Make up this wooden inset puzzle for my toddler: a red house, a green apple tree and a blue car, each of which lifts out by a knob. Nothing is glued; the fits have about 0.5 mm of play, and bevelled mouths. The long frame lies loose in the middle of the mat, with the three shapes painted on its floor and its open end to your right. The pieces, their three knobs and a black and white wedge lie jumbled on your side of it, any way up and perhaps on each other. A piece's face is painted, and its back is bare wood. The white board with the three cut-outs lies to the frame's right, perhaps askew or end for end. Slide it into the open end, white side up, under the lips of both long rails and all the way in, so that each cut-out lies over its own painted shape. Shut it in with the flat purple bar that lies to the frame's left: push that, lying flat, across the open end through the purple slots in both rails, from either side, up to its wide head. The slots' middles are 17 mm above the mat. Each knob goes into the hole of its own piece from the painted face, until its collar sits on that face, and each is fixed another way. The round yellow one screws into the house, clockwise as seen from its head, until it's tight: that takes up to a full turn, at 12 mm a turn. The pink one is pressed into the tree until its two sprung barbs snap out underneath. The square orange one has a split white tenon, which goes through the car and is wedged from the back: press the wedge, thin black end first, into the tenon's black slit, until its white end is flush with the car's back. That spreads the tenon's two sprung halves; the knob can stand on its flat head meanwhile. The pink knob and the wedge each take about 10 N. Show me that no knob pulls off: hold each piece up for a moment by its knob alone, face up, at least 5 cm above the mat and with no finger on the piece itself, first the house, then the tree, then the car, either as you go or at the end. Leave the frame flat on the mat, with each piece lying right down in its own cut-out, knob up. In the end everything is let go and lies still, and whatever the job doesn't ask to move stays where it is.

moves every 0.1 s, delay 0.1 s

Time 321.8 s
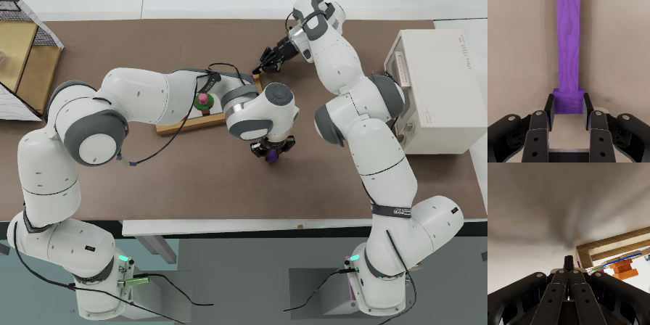C566 R508797474423555469520474405000e571716385 L523797391501600499598499521033e421680355

L493501516
L493501517
L493501516
L493501516
L493501516
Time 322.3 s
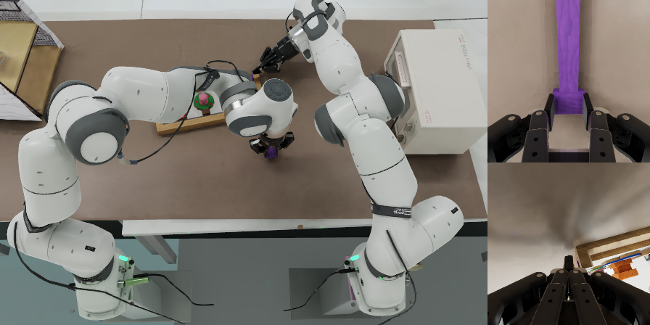C566 R508797474423555469520474405000e571716385 L522797395501600499598499521033e420680356

L492501515
L492501515
L492501516
L492501515
L492501516
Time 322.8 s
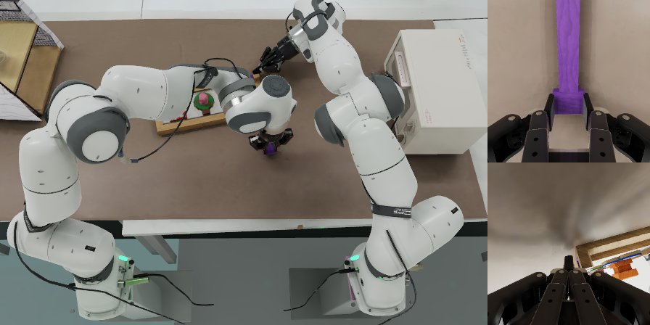C566 R508796474423555469520474405000e571716385 L522797398501600499598499521033e420681357

L492500516
L492500515
L492500516
L492501516
L492501515
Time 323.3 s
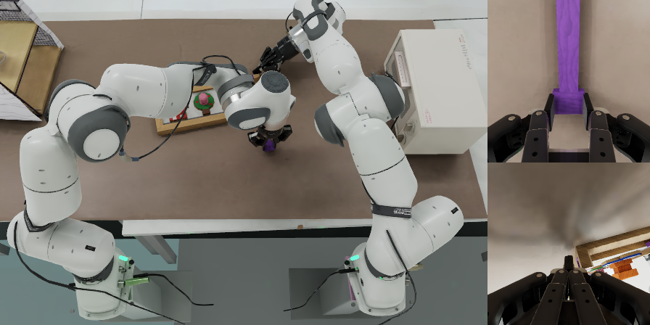C566 R508797474423555469520474405000e571716385 L521797400501600499598499521033e420681358

L492501516
L492500516
L492500515
L492501516
L492501516
